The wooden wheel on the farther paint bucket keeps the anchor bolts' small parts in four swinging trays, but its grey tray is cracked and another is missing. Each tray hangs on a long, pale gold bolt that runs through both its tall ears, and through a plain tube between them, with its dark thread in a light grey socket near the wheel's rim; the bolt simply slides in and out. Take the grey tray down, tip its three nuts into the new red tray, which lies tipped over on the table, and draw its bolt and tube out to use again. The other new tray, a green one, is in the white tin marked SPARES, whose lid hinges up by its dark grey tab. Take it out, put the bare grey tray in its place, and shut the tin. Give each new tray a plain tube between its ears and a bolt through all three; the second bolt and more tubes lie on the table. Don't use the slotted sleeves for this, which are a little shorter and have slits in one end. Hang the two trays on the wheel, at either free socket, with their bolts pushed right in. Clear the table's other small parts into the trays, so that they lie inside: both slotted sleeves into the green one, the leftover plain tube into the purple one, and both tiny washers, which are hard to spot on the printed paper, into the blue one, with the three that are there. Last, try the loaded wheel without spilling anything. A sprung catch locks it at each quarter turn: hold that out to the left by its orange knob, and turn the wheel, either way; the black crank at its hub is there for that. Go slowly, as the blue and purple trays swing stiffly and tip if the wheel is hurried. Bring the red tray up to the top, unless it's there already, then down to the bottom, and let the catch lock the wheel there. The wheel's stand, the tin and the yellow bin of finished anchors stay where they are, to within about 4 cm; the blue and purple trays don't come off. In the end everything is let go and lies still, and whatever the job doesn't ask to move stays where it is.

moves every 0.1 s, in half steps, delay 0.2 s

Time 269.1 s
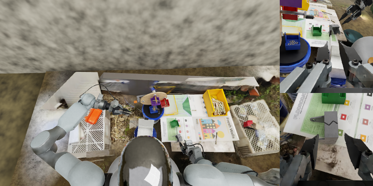C564 R574794295483577561597500526039e642666233 L480755337592533481488478403016e375702273

R508506488
R505504491
R505502496
R503502497
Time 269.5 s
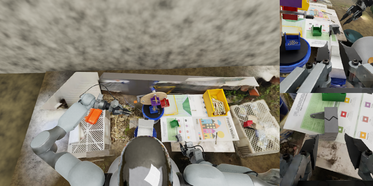C564 R575795294483577562596500527039e642666233 L480755337592533481488478403016e375702273

R503502497
R501502497
R501502497
R501502497
R501502497
R501502497
R501502497
R501502497
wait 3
R497514510
R494524517
R497522519503500501500
R499516518
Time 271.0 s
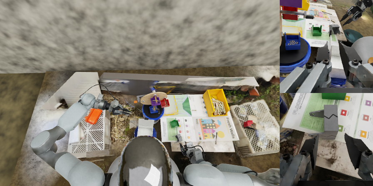C564 R575797294483577561596500527039e642667233 L480755337592533481488478403016e375702273

R500516515
R497514514
R498508512
R498506512
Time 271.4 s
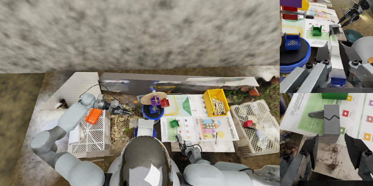C564 R574801297483576562596500527039e642672237 L480755337592533481488478403016e375702273

R498506512
R498506512
R500508511
R500508511
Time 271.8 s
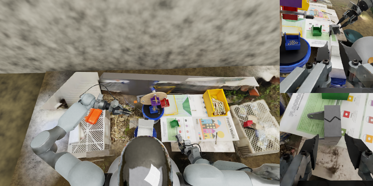C564 R574802298482576562596500527039e642674238 L480755337592533481488478403016e375702273

R499504509
R500500506
R500498506
R502498506
